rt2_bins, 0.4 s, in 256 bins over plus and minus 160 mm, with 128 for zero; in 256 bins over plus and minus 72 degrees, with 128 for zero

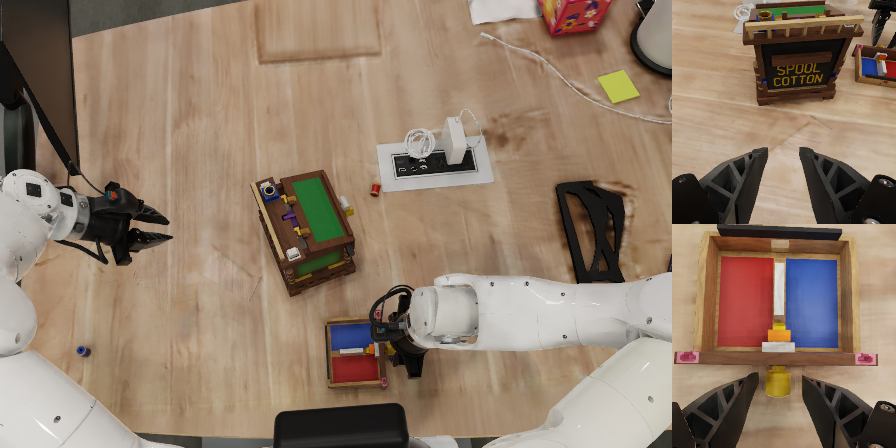R 259 -116 32, 1 27 -96, 100 -1 1, 35. L 458 288 190, 13 -64 -76, -98 -20 0, 26. Camera 16 -1 1169, 40 -2 -91, -7 -100 -1

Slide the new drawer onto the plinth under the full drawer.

0 128 130 121 128 128 128 255 128 128 128 128 128 128 171
